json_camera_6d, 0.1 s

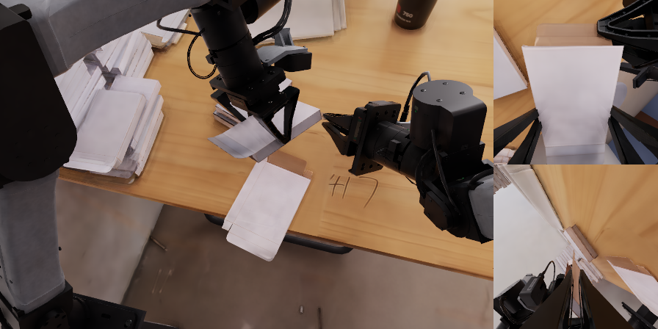R 135 -69 552, -56 -40 72, -11 90 42, 11. L 28 -59 531, 36 70 61, 56 36 -74, 86. Camera 558, -10 -46 -88
{"right": {"position": [0.135, -0.069, 0.552], "rotation": [0.822, -0.156, 0.547, -0.107, 0.902, 0.418], "gripper": 0.011}, "left": {"position": [0.028, -0.059, 0.531], "rotation": [0.743, -0.615, 0.264, 0.563, 0.361, -0.744], "gripper": 0.086}}

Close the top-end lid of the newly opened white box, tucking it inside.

{"right": {"position": [0.135, -0.068, 0.554], "rotation": [0.817, -0.136, 0.560, -0.124, 0.908, 0.401], "gripper": 0.012}, "left": {"position": [0.028, -0.059, 0.531], "rotation": [0.743, -0.615, 0.264, 0.563, 0.361, -0.744], "gripper": 0.083}}
